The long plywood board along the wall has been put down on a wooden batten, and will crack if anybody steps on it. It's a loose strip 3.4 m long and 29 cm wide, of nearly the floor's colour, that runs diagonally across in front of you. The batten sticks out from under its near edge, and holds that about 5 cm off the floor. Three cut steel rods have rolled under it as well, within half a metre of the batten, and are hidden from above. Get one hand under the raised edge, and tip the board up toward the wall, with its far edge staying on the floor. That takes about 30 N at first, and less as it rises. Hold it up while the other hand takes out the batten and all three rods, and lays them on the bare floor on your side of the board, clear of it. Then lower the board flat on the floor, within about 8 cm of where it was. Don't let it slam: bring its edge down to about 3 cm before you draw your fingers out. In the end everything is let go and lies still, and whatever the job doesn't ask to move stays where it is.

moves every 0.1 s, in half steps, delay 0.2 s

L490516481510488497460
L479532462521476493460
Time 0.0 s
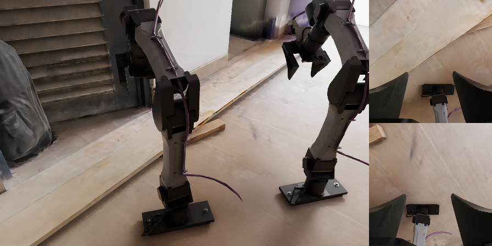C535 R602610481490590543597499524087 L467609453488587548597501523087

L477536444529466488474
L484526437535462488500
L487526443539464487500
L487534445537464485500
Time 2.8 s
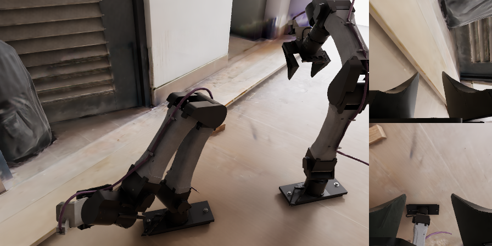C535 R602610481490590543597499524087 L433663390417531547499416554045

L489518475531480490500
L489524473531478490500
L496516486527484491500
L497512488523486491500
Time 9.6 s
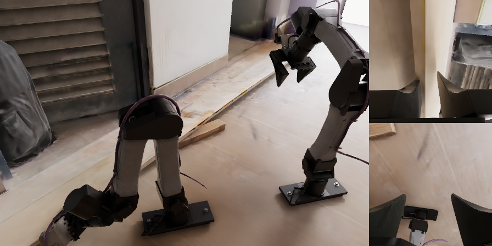C535 R592618483481590540591500542087 L413676391415547524461413531026

R443522495503464506500 L463374525510508519471
R441524493503462506500 L453360530511508523470
R433530498503458506500 L448350537513510521470
R443526495500466504500 L448354535515510526469
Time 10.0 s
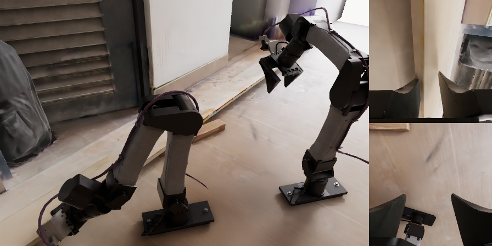C535 R584622483474590536583501556087 L413674391420556519452420536030

R467514494500478504500 L448362535518510534468
R482510498500488504500 L448370535523510538468
R460524501500476504500 L441352542516510530468
R462520499499478504500 L441352542518510530490
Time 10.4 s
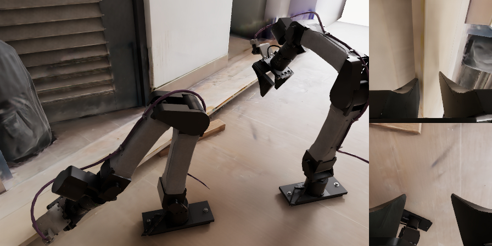C535 R577625483468589533573501568087 L413671391424563516446426540032

R471516495498482502500 L440354540521510538466
R486510498498490502500 L444360537525510541466
R488508499498492502500 L446362537525510541466
R488506499498494502500 L446362537525510541490
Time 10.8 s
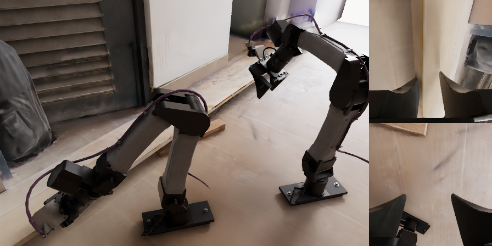C535 R574627483465588531568501573087 L412670392428567514443430543034

R488506499498494502500 L446362537527510541490
R490506499 L448364535527510539490
R468520500498482502500 L443354541522508530467
R472518499500484502500 L448370539521508526470
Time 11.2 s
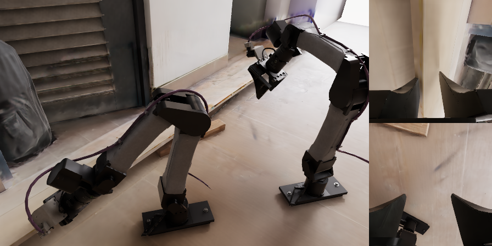C535 R573628483464588531567502574087 L412668392426566514445429544032

R478516499498486502500 L450382536521506526471
R468520500500480502500 L443380541517506520472
R444532503500468502500 L435368548511506511473
R455530497498472500500 L437378546512506515473
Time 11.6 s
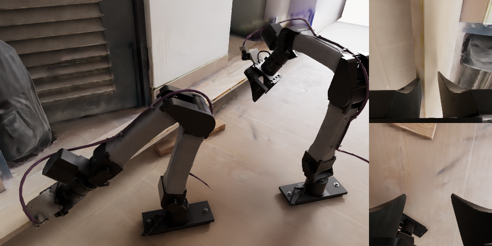C535 R569630484460588528561503579087 L410662394427567514445430545028

R475520497498482500500 L442402539519504520474
R468518500502478502500 L445418541513504510477
R446528501502468504500 L435404548506504503478
R453532498498472502500 L437410546507504505478
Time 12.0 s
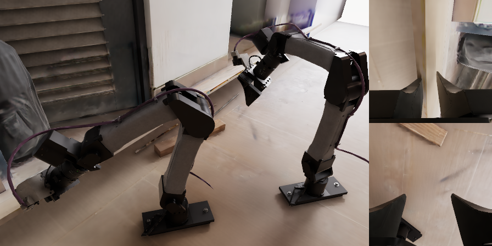C535 R562635484456587522550503587087 L407653396429569512443434549022

R449538496498468500500 L435420548507502505490
R442536501500464502500 L437432548501502496481
R449528498500468502500 L448452539500502496484
R448528500500466504500 L444456539499502494484
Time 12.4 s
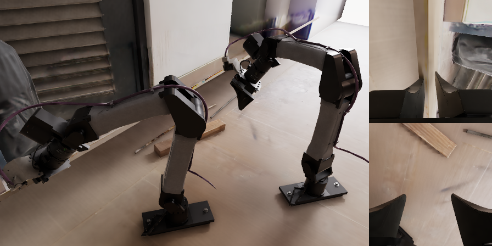C535 R554640485452587514535503594087 L402642401432573510440438551016

R438524506505462505500 L444464539495502489486
R446516507505468505500 L454474532495502491487
R441514509505466507500 L452478532493502489487
R433510514507462509500 L450482534488502483488
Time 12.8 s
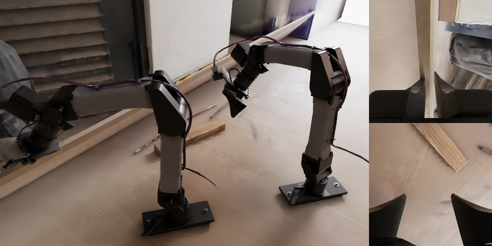C535 R546648484451587503517506598087 L396634406437578506437445554012

R441502515507470509500 L457490525490502485489
R437512512507466509500 L457494527488502485489
R431514514507462511500 L455494530486500482490
R439508513507468509500 L459498523488500485490
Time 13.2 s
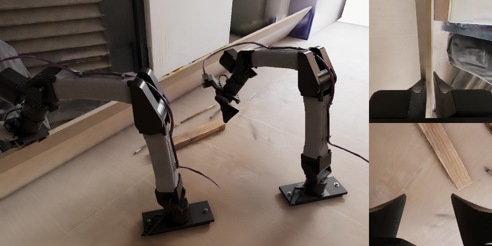C535 R538654484450587494499507600087 L390629411443582502434453558010

R437514510505464509500 L471508514495500493490
R431516510505462509500 L484516502
R443508509505468507500 L490520499
R446514505503468506500 L490520499
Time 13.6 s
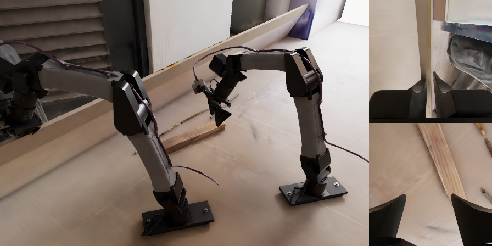C535 R528659486450585486481505598087 L385626414448585498431460561010

R448508506505470507500 L490520499
R445510511505470509500 L490520499
R460506505503478508500 L492520499
R466504504503480506500 L492520499
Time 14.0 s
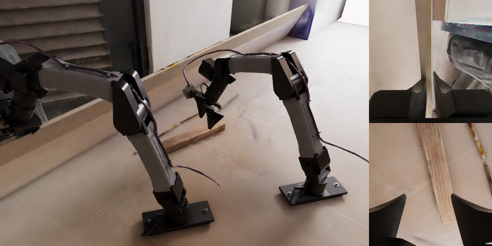C535 R520663487451585478465504594087 L385626415448585498432460561010

R470498506503482506500 L494520497
R468498506503484506500 L494520497
R472500505502486504500 L496520497
R476500505500488504500 L496522497
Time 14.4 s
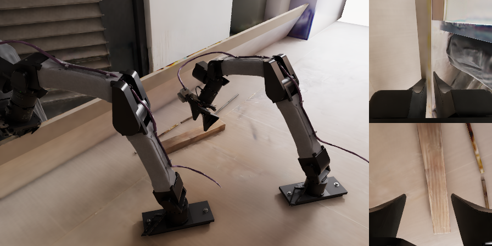C535 R515666487452584474457503590087 L385626415448585499432460561010

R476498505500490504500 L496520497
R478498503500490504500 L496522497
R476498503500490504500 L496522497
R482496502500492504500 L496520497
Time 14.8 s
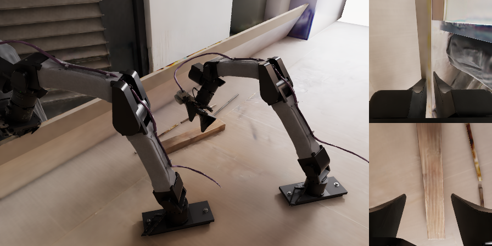C535 R512668488454584471450502587087 L385626415448585499432460561010

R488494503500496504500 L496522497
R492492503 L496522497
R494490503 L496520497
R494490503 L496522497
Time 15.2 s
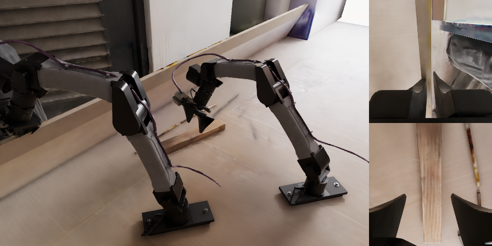C535 R510669488454584470447502585087 L385626415448585499432460561010

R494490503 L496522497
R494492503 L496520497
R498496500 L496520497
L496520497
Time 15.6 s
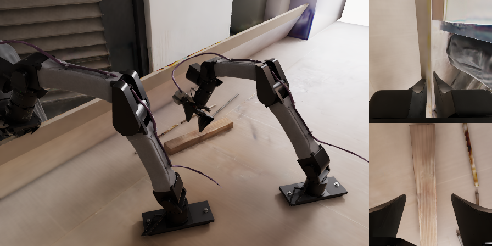C535 R510668488453583470447501585087 L385626415448585499432460561010

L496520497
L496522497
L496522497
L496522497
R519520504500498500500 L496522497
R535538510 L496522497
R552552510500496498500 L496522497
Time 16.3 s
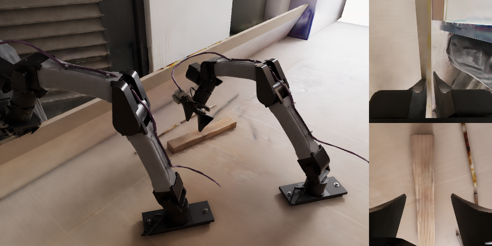C535 R509667488453583470447501585087 L385626415448585499432460561010

R555540518 L496520497
R547520522504498503500 L496522497
R537508520507498505500 L496520497
R526500517507496507500 L496520497
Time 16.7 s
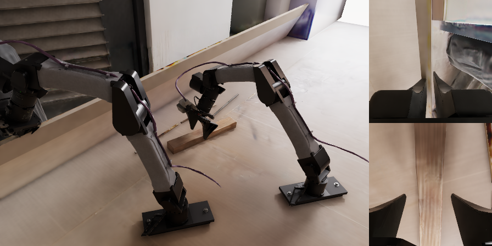C535 R515678487457583466445506583087 L385626415448585499432460561010

R524496513507498505500 L496520497
R520492516507498507500 L496520497
R518490514507500505500 L496520497
R514490514507502505500 L496520497
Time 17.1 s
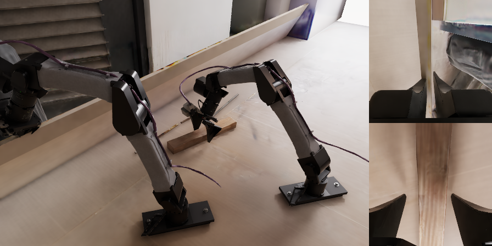C535 R519682488457583465443505582087 L385626415448585499432460561010

R510494515505502505500 L496520497
R510496515504502503500 L496522497
R510498515 L496520497
R510496515 L496520497
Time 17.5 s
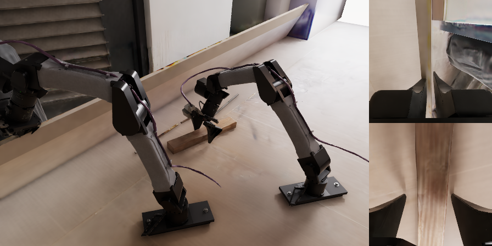C535 R519683489457583465443504582087 L385626415448585499432460561010

R510496513 L496520497
R510496513504502503460 L496520497
R510496513504502503460 L496520497
R511498511502504502460 L496520497
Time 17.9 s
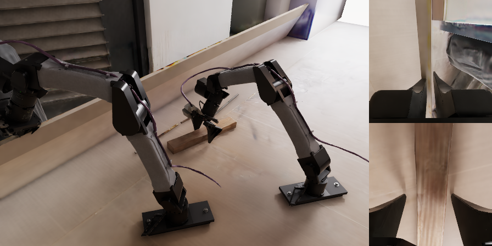C535 R519683489456583466442503582079 L385626415448585499432460561010

R515496504500504500460 L496520497
R515496504500502498460 L496522497
R515498504501502496460 L496520497
R513498504 L496522497
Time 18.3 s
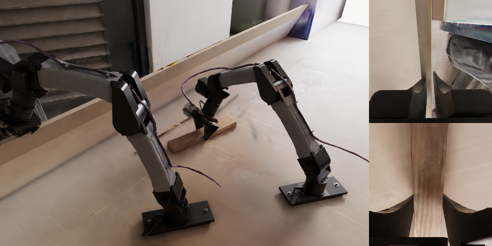C535 R518683490454582466442501582050 L385626415448585499432460561010

R511498505 L496522497
R509498505 L496520497
R507498505 L496522497
R505496505 L496520497
